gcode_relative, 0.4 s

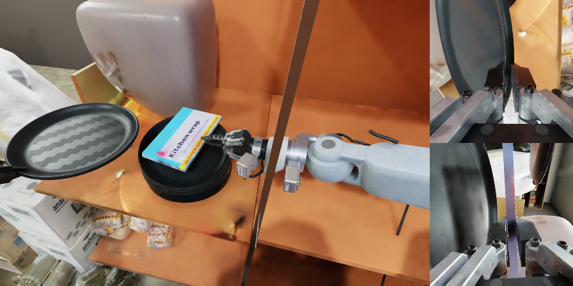R 544 -70 151, 64 76 -7, -6 14 99, 9. L 509 296 211, 57 -57 -59, -42 42 -80, 7. Camera 115 66 519, 71 -27 -64, -36 -93 0

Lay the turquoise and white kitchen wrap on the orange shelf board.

T1 G91 G1 X-0.1 Y-1.3 Z-0.3 A0.0 B0.0 C-0.4 S0.0
T2 G91 G1 X0.0 Y0.0 Z0.0 A0.0 B0.0 C0.0 S0.0
